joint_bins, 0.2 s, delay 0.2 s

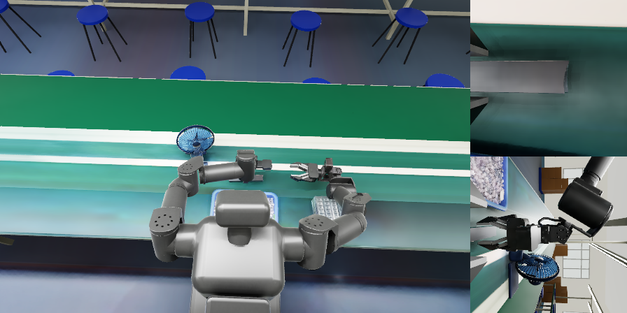R joints -46 -52 87 -53 -89 -46 86, 418 -260 145, 5 100 0, 100 -5 0, 52. L joints -64 6 -89 -82 1 79 -59, 428 -28 28, 1 -1 -100, -100 -6 -1, 44. Camera -159 9 1306, 49 2 -87, 4 -100 1

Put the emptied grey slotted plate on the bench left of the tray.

128 128 128 128 128 128 128 124 127 127 128 129 129 127 127 0
